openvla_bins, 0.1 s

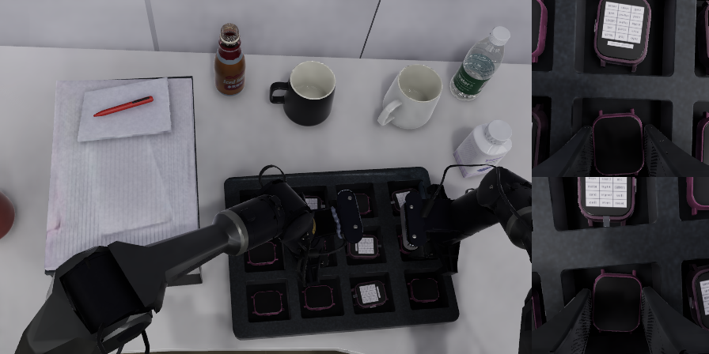R 250 108 954, -35 39 86, -1 -91 41, 38. L 80 119 942, 26 34 90, 14 91 -39, 38. Camera 933, 6 -41 -91

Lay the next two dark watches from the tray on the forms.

128 126 124 128 128 128 70 128 126 124 128 128 128 72
